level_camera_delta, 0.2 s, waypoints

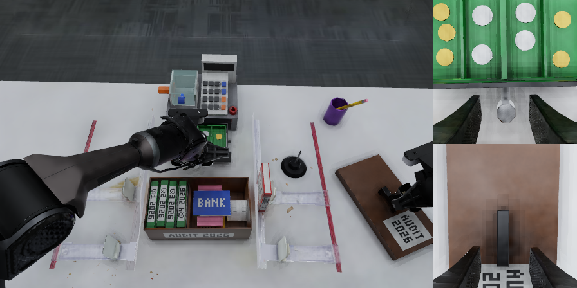R 408 613 258, -10 96 26, 93 0 36, 40. L -53 630 365, 1 93 35, 100 0 -2, 40. Camera 692, 0 84 54, 100 0 0

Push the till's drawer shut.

R500499500500500500501 L504510551499501500501
